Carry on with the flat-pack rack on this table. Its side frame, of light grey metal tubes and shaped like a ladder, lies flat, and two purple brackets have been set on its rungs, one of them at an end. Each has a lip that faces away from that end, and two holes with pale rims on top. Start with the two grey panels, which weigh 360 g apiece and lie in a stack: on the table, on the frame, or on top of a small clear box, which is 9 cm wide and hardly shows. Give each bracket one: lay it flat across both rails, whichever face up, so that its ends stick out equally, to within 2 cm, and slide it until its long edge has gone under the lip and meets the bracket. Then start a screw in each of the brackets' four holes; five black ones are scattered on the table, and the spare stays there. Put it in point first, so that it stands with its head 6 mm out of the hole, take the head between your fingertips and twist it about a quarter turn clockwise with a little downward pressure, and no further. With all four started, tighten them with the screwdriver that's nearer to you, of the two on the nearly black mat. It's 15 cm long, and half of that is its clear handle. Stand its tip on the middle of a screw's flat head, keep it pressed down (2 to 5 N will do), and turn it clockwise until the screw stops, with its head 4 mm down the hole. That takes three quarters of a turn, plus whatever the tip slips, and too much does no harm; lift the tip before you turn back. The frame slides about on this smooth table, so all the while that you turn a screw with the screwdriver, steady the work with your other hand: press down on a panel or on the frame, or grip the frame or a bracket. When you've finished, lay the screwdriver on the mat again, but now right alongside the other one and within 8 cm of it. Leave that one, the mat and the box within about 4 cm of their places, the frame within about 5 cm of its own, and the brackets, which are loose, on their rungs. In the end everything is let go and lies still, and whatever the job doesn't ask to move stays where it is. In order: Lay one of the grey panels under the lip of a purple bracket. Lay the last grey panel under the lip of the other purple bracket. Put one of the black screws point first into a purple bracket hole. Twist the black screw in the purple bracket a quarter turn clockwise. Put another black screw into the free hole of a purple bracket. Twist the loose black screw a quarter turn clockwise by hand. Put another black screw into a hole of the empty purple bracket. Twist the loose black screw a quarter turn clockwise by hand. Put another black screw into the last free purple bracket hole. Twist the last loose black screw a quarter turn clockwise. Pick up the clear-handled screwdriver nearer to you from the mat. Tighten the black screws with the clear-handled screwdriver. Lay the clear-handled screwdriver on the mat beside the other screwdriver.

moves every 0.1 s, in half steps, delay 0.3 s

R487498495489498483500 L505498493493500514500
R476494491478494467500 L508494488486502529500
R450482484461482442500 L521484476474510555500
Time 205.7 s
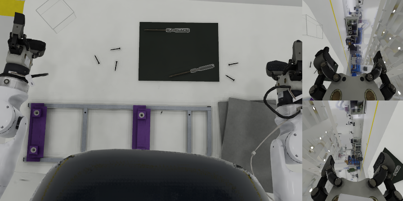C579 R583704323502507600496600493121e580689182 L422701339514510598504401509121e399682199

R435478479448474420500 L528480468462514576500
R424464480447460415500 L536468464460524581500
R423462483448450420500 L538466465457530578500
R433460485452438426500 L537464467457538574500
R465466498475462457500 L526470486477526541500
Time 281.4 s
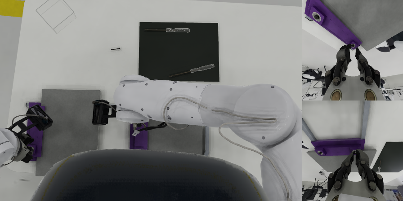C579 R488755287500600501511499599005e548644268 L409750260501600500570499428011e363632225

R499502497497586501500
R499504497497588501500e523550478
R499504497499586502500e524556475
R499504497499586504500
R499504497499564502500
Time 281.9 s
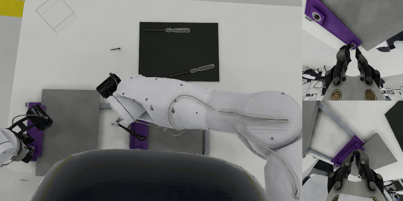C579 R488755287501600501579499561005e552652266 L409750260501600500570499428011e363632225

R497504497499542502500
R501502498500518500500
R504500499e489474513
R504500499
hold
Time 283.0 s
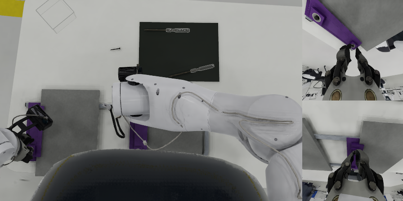C579 R489756287500600500600500507007e554654265 L409750260501600500570499428011e363632225

R499482504500496500500
R501478504
R515456518501476503500
R532436530501458503500e511396529
R561430562504436499515e510374527
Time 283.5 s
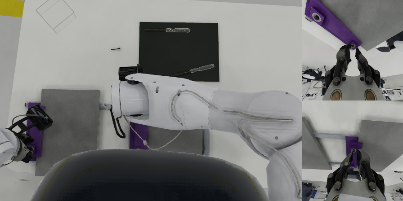C579 R489753287501600500600499507011e554649267 L409750260501600500570499428011e363632225

R579434577505420498515
R587454578506418496509
R584472574505420498500
R583494570503420499500
R583506572503422499500
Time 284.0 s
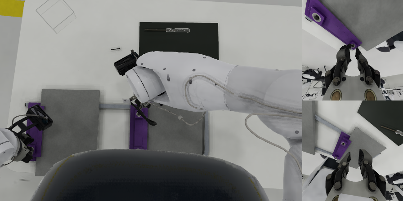C579 R500740297499600499581502558024e556628271 L409750260501600500570499428011e363632225

R580524569501426496500
R574534567503428499500e509536499
R563554554500432500500e505556498
R560566545498440499500
R542558530498460499500
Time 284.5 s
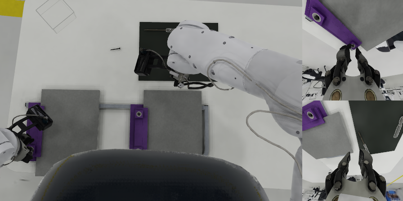C579 R520741314500600500518500598025e559624271 L409750260501600500570499428011e363632225

R524544517500474500500
R508522507500488500500
R501508498
R496502499
R497502497
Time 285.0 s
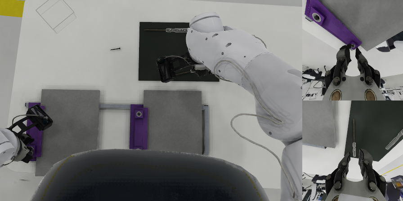C579 R531753324500600501477499597025e558636270 L409750260501600500570499428011e363632225

R497500497
R497500497
R497500497
hold
hold
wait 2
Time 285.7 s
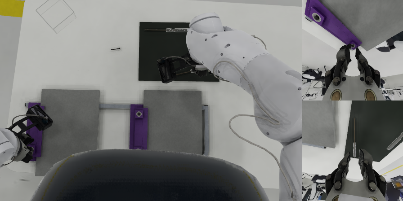C579 R531754323500600500476500597025e557638270 L409750260501600500570499428011e363632225

R500510500
R500522500
R502538501
R503548499
R503542497
R501532496
R502520501
R502516501
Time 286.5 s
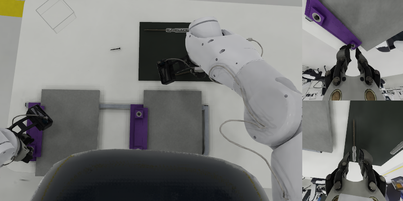C579 R531761324499600500477500597025e554644268 L409750260501600500570499428011e363632225

R502510501501500498494
R503506499501500498494
R502502501500500500488
R502502501500500500489
R504502501500500500491
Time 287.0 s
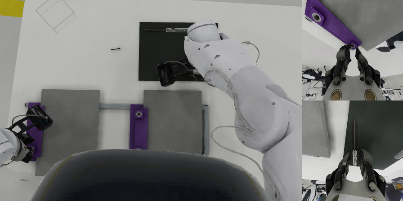C579 R531765323500600500477500597022e552650267 L409750260501600500570499428011e363632225

R503502499500500500493
R503502499500500500494
R503500499500500500495
R498490499500504500495 L510492508505490498500
R494480498499510502504 L522482514510478495500
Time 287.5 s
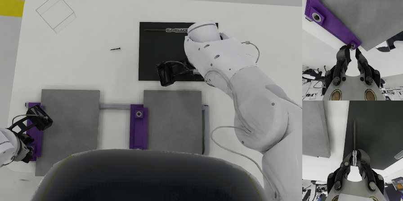C579 R531765324500600500477500597010e552649267 L409750260501600500570499428011e363632225

R467460497495536513500 L549462528520454486519
R446446496493562519500 L571448540528436476519
R428438494488580523500 L580442543528432470512
R419438488482588527500 L583444542525430464500
R417442488478588526500 L581448541522434461500
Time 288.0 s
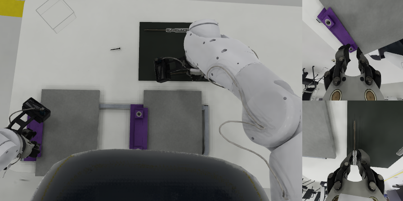C579 R527760322495600498496502600010e555646268 L416745265507599513586501450023e363630224

R420444486474584525500 L577452540519438458500
R419446488469582523500 L579454541517440453500
R419448488465580521500 L580454539516442450500
R418452486461578520500e514526490 L585452543513444445500
R419454482457578521500e515532488 L588452544511444438500
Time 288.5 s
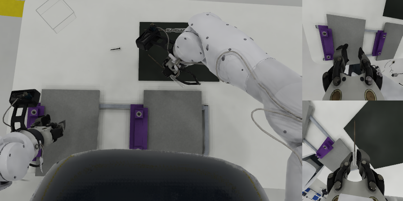C579 R507747318470595492566527570010e562642269 L436731278522587544595471508030e363630223

R415452483450578522500 L583454547510448436500
R417454483446576519500 L582458544508452435500
R416458485443572516500 L558472533505466451500e526570486
R416460481441568517500 L538484518501480468500e520550486
R434470489455550514500 L514494509501490485500
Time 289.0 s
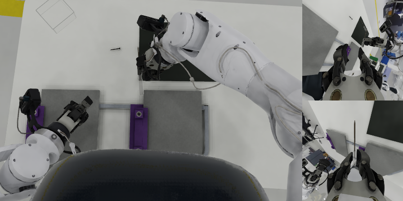C579 R487735314447584486585552492010e565648267 L458717291535564568552426543030e366643224

R455480490468532512500 L506498502
R477488498483516507500
R492496499495504502500
R497496503
R497496501
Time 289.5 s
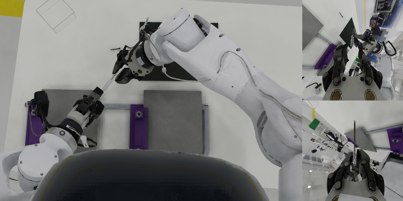C579 R472728310432571483562545436010e562655264 L464714295538555574530417547030e369652222

R497496501
R497496501
R497496501
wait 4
L502504505
L505508510
L510516520
L513520528
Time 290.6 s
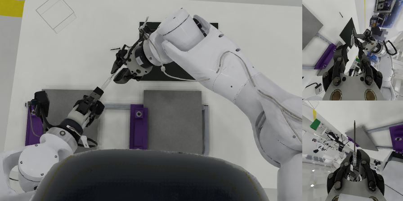C579 R471728310431570483561544435010e562656264 L464714295538555574530417547030e370653222

L515522531
L517522529
L513518522
L510512514
L504508506499500502494
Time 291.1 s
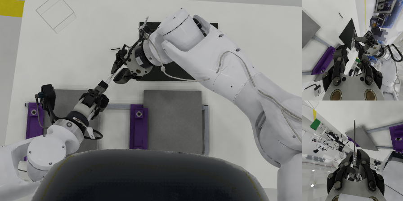C579 R471728310431570483561544435010e562656264 L467719301538555574529417547030e373658224

L503504503499500502494
L502502501498502499488
L501500498498502499488
L498500499500500500488
L499500502502500501491
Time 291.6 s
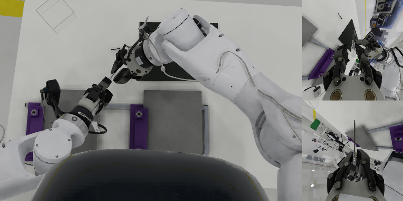C579 R471728310431570483561544435010e562656264 L469721303537555574530417547023e375662225

L500502500499500502493
L500502500499500502493
L498500499500500500495
L498500499500500500504
L500502500
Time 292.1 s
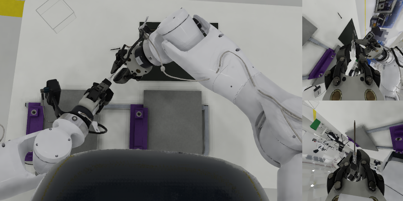C579 R471728310431570483561544435010e561656264 L469721304538555574530417547012e375661225

R502500501500500500520
R502500501500500500520
R516488503500500500513
R528476506
R552478502519496500500 L511496493489494496500
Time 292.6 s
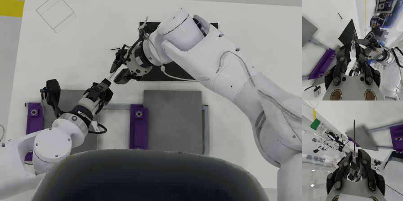C579 R471728310431570483561544435021e563655263 L469721304537555574530417547012e375662225

R570484493536490500500e603474484 L519494490477488492500
R595518472561478496494e629478461 L541480485457472483500
R609548456581470488494 L554474481442456479500
R609562437581468482488 L574460477436444477500
R606564434579466479488 L576460476433438480500
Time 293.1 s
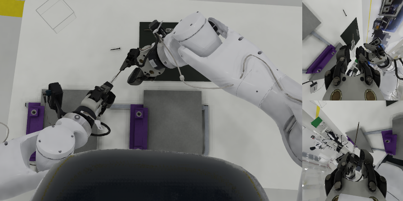C579 R482724310431573494565557449028e577652261 L470722301533565568523424561012e379665227

R604564433575466474489 L581464474434430487500e577430718
R604566433572468466491 L579470475436426494500
R600568434570468459493e551506435 L541494481435418517500e560274774
R603572432570470453495e536518441 L524502487432406531500e600300708
R583568438553478459500 L515502501450418533500e601356634
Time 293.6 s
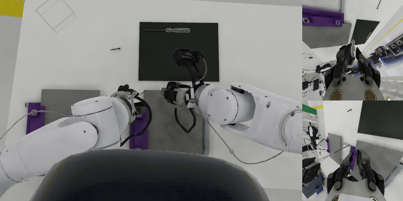C579 R508738300443575534582553521009e603649245 L490716291524591534475472593012e404677242

R562564444537482467500 L514498514472442526500e583414572
R532544471521490482500 L510498514492480512500
R511538481503496492500 L503502503
R498524495
R498522495 Le499480508
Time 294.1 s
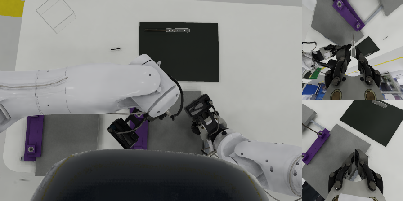C579 R529752289457566561583502555000e609652235 L498718287500600500431500572012e419648277

R498518495 Le499478508
R498514495 L498498506
R497508497
R499506497
R499506496
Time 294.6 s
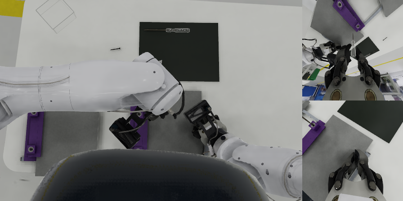C579 R530757288458567562583500556000e607655236 L498718287499600500430500572012e421646278

R500506494
R500506494
R500506494
R499506496
R499506496
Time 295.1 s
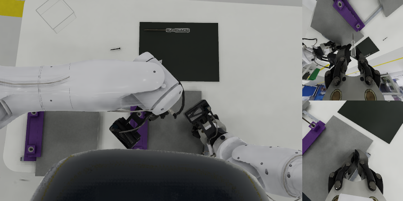C579 R529757288458566562582500557000e607655236 L498718287499600499430500572012e420645278

R502506494
R502506494
R502506494
R502506494
R502506494
R502506494 L491504501
R502506494 L483510500
R502506494 L466518501
R502506494 L454524498
R502506494 L460522499
R502506494 L471516498
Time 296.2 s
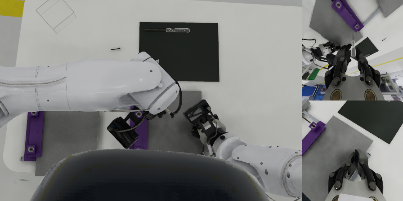C579 R529757288458566562582500557000e607655236 L496719288500600500430500571012e419645278

R502506494 L486510497
R502506494 L494508498
R502506494 L501504498
R502506494
R502506494 L501504498
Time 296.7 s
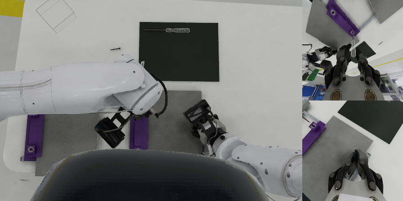C579 R529757288458566562582500557000e607655236 L489723288499600499430500571012e412647275

R502506494 L501504498
R502506494 L501504498
R502506494 L501504498
R502506494 L501504498
R502506494 L501506498
R502506494 L500504500
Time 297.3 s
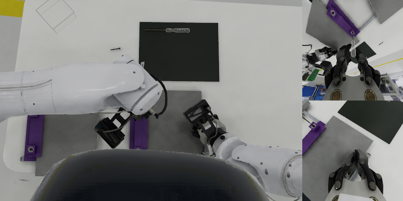C579 R529757288458566562582500557000e607655236 L488723288499600499430500571012e412647275

R502506494 L500504500
R502506494
R502506494
R502506494
R502506494
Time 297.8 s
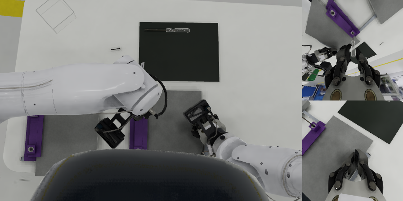C579 R529757288458566562582500557000e607655236 L489724288500600499430500572012e412647275

R502506494
R502506494
R502506494
R502506494
R502506494
R502506494
R502506494
R502506494
R502506494
R502506494 L500502500
R502506494 L500504500
R502506494 L498504499
R502506494 L498504499
R502506494 L499504497
R502506494 L496504499
R502506494 L496504499
R502506494 L496502499
R502506494 L496502499
R502506494 L496504499
R502506494 L496504499
R502506494 L496502499
R502506494 L496502499
R502506494 L496504499
R502506494 L496504499
R502506494 L495504496500512500500
R502506494 L493504495500522500500
R502506494 L491504495499540502500
R502506494 L491504495499556502500
R502506494 L491504497499560502500
R502506494 L491504497499560502500
R502506494 L491504497501560503500
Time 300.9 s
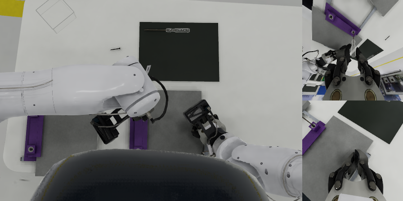C579 R529757288458566562582500557000e607655236 L489725287501600500450500587012e412646276

R502506494 L492504499501560503500
R502506494 L492504499499560502500
R502506494 L491504501499560502500
R502506494 L491506501501560503500e507468511
R502506494 L492506499501560503500e507466511
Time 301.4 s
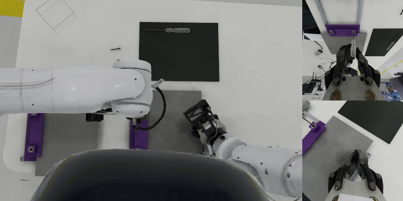C579 R529757288458566562582500557000e607655236 L489725287501600500507500600012e412642277

R502506494 L489504500501562503500
R502506494 L489504500501560503500
R502506494 L487504500501560503500
R502506494 L487504500501562503500
R502506494 L489504500501560503500
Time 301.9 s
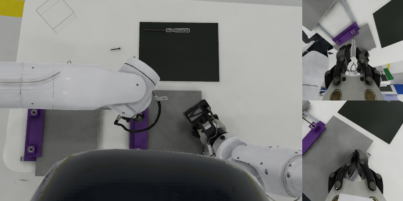C579 R529757288458566562582500557000e607655236 L489725286501600499561500579012e414635279

R502506494 L491504501500558500500e537406522
R502506494 L489504502501562503500e550394522
R502506494 L483504507502566505500e543420511
R502506494 L484504509504566506500
R502506494 L487504508503562503500
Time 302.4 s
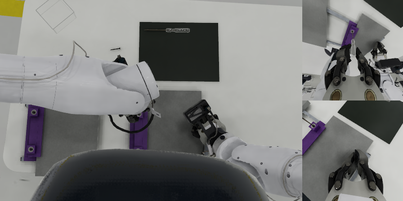C579 R529757288458566562582500557000e607655236 L490725285502600498594498534012e417627281

R502506494 L489504507502562501500
R502506494 L490504505501562503500e557432495
R502506494 L490504505503562503500e558440493
R502506494 L489502507503564503500
R502506494 L489502507503564503500
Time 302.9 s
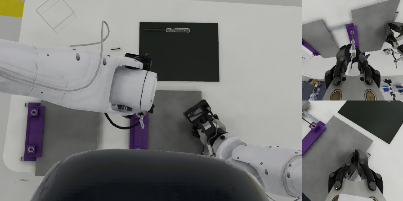C579 R529757288458566562582500557000e607655236 L489726285502600498597498475012e427611283

R502506494 L490502505503562503500
R502506494 L492502504502562501500
R502506494 L492502504500562500500e517488495
R502506494 L495502502501562503500e514492496
R502506494 L495502502501560503500
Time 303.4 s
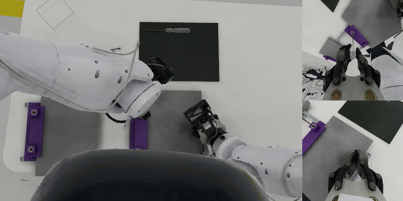C579 R529757288458566562582500557000e607655236 L488726286501600499566499425012e438601281

R502506494 L496502501500562500500
R502506494 L496502501500562500500
R502506494 L497502501500562500500
R502506494 L498502499500562500500
R502506494 L498502499500562500500
